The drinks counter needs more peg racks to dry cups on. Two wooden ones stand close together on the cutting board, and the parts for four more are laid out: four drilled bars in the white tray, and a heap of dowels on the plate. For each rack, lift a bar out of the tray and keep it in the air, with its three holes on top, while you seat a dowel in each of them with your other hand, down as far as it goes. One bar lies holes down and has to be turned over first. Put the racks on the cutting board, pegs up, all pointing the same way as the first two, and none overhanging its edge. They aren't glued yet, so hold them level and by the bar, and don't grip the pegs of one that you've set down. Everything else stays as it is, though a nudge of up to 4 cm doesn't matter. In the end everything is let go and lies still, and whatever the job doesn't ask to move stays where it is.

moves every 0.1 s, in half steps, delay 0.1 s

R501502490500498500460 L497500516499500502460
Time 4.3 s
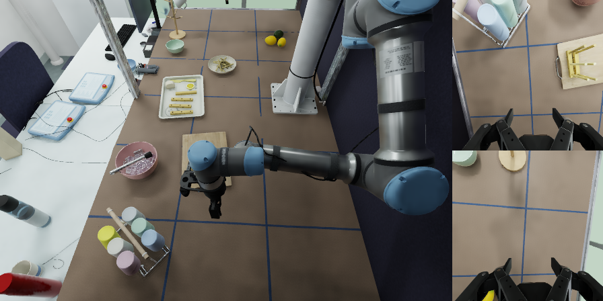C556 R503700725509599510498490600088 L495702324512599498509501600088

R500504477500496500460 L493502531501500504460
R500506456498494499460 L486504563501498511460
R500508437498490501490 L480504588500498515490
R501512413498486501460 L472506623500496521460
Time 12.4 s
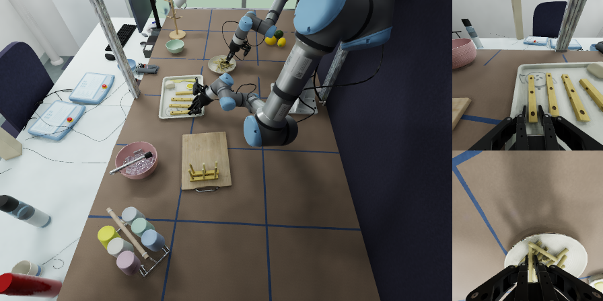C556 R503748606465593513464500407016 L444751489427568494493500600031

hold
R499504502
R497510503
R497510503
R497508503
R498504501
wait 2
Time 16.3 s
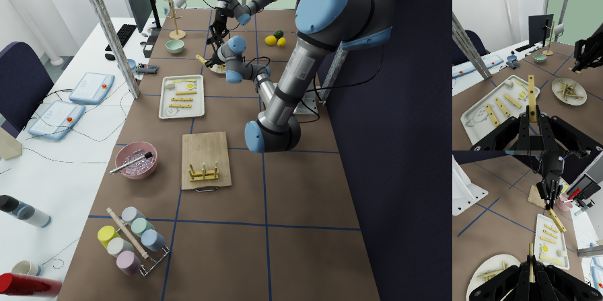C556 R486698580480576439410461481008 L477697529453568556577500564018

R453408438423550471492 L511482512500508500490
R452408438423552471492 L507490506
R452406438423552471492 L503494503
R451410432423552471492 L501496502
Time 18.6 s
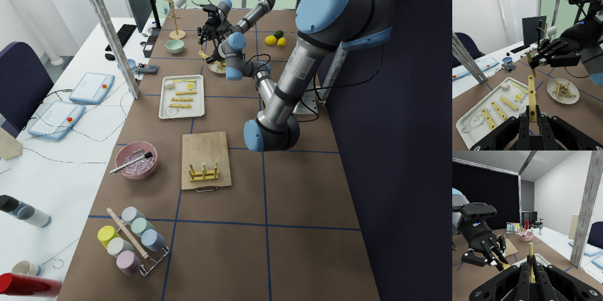C556 R464678548455526415412500547008 L479694531456568558580500560018

R484506491
R487506496
R492506498
R496506499
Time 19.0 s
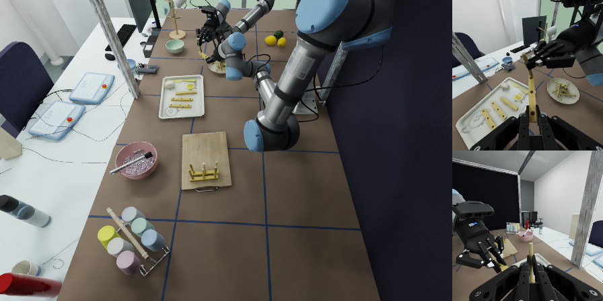C556 R463679547455526415412501547008 L479694531456569558580500560018

R498506499
R498504499
R498504499
R499506498
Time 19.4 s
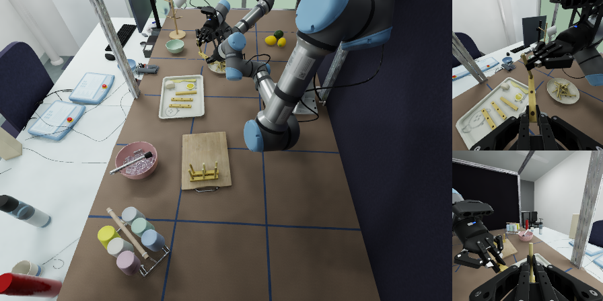C556 R462680547455526415412501547008 L479694531456569558580500560018

R499506498
R499506498
R499504496
R499504496
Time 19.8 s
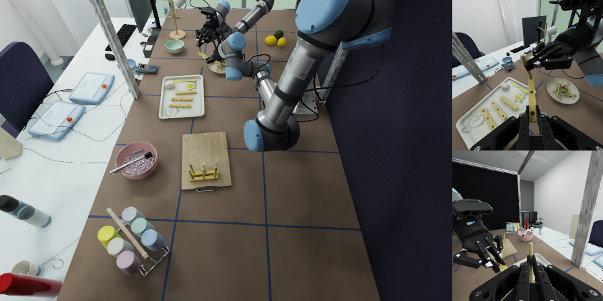C556 R462681546455526415412501547008 L479694531456569558580500560018

R499504498
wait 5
R500500500
R501500498
hold
R501502498
hold
hold
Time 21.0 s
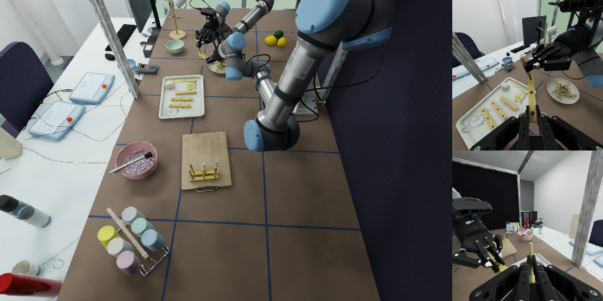C556 R462681546455526415412501547008 L479694531456569558580500560018

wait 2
R502498501494498500492
R503498503489500503492
R504498507482500505492
R504498509475500507492
R505498512470500510492
R504498514468500511492
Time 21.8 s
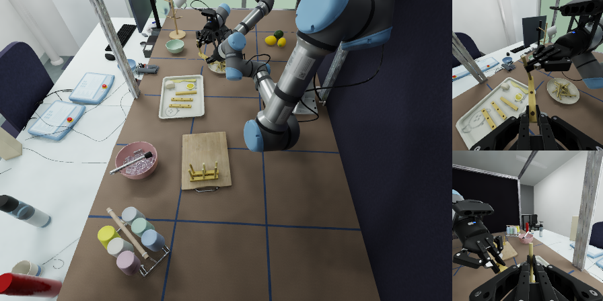C556 R462681547454520413412503547008 L479694531456569558580500560018

R506500514468500511492
R506502514468500509492
R504504514472500509492
R505506512475500507492
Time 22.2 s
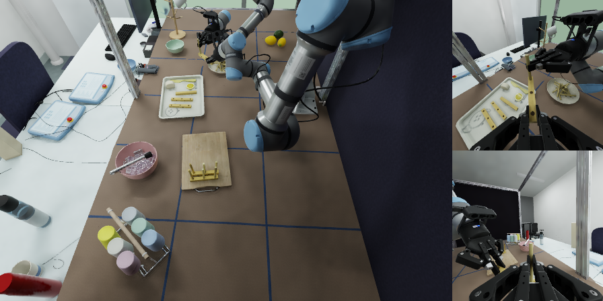C556 R463681548454506412412505546008 L479694531456569558580500560018

R504506509482500505492
R502506507489500503492
R501504504493500502492
hold
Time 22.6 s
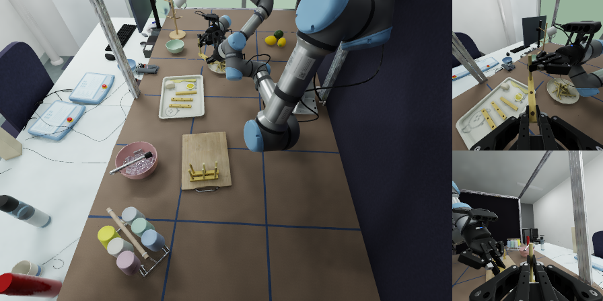C556 R463682549454497411411506546008 L479694531456569558580500560018

hold
hold
hold
hold
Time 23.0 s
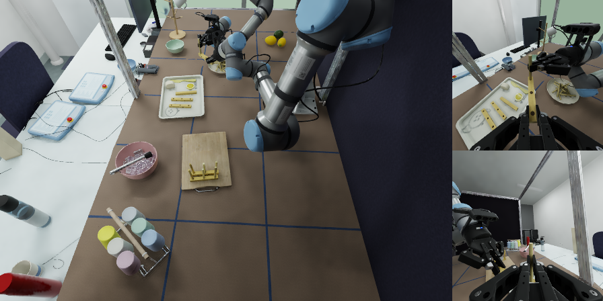C556 R463682549454496411411506546008 L479694531456568558580500560018

hold
hold
R500500500500500500514
R500500500500500500508
R500500500500500500508
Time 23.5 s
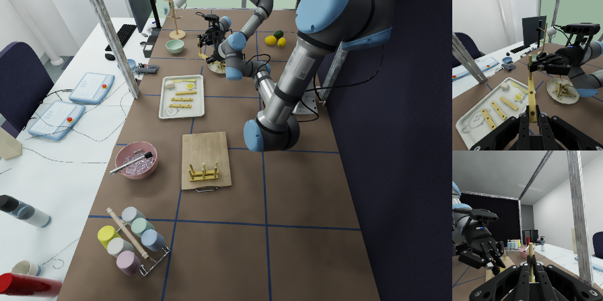C556 R463682549454496411411506546008 L479694531456568558580500560018

R500500500500500500508
hold
hold
hold
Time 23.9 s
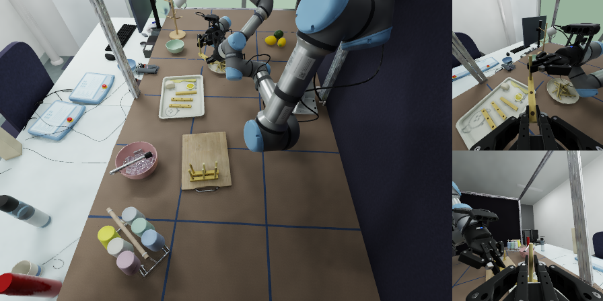C556 R463682549454496411411506546016 L479694531456568558580500560018

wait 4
R504500507
R508500515
R519502535
R530502555
R541514581511496499500
